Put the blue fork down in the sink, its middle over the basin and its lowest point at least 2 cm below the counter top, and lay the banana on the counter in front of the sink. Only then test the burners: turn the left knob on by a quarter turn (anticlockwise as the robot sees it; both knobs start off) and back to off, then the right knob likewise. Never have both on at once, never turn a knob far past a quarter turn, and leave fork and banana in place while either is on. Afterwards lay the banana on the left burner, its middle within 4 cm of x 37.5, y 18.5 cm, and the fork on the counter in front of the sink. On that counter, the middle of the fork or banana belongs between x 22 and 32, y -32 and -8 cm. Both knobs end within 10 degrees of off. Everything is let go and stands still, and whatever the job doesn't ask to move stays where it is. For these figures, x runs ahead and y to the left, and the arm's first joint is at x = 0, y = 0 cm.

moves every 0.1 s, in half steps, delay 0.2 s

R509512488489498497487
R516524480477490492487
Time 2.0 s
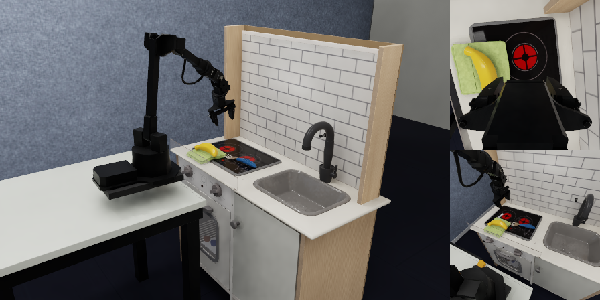C520 R499603592514594532413527458056

R526542465462486489493
R536552457454486487500
R543556451448484485500
R546558447446484485500
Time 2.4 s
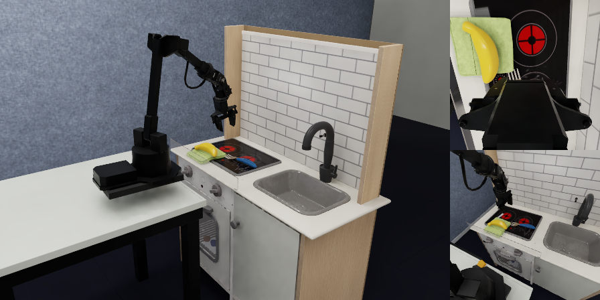C520 R504611583520598505420520444044

R541556450449486487500
R536552454452486488500
R529540466463488491500
R521532477472490495500
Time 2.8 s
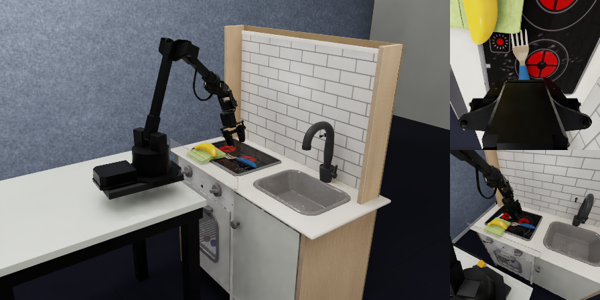C520 R512621573530592474426505433044

R512516489486494496500
R503506498495496498500
hold
hold
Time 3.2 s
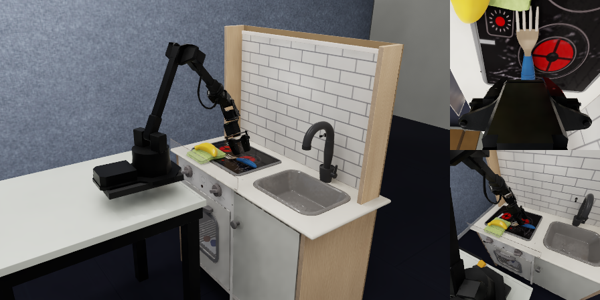C520 R514624570532589466427500432044

hold
hold
hold
hold
hold
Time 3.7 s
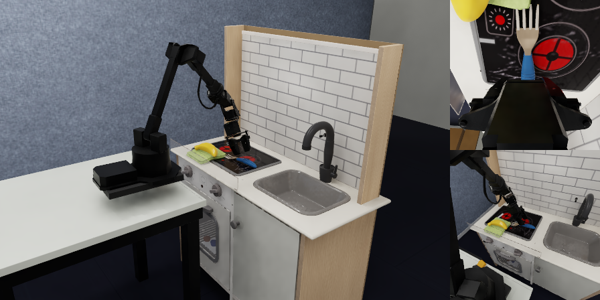C520 R515624570533588466427500431044

R503514498
R508526493
R508534486501500502500
R509536483
R511532482
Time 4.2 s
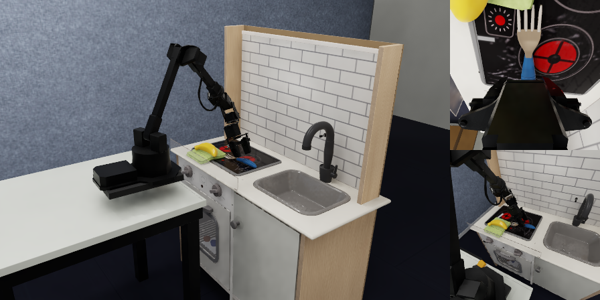C520 R516627569533588466429500430044

R508532482
R506520485
R500510491
R500504496
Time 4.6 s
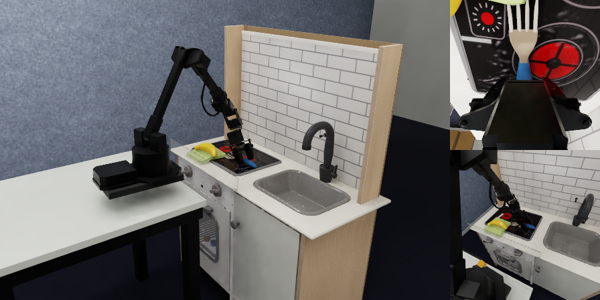C520 R518632567533588467428501430044

R500502496
R500502496
R500502496
R499502498
hold
R499502498501500502460
R499502498501500502460
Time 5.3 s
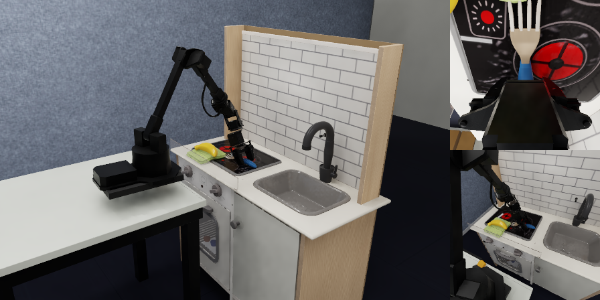C520 R518632567533588467428501430044

R499502498500500500470
R500502500500498500478
R500500500501500502478
R498500501500500500478
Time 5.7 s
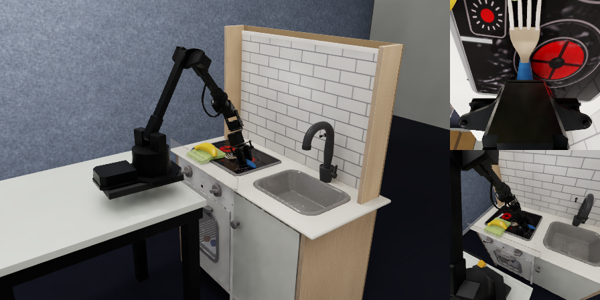C520 R518632567534588467428502431023

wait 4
R507502492
R515500485
R520502478
R524502473
R526480472
R525458475
R542458456502516499490
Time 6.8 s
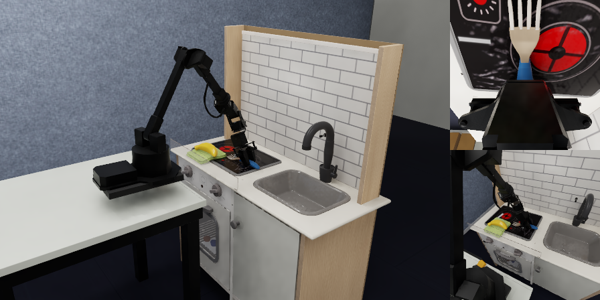C520 R522632563533589467428501430023

R560462439503528498490
R577482413502540499490
R590494399503548496490
R593498391503550496490
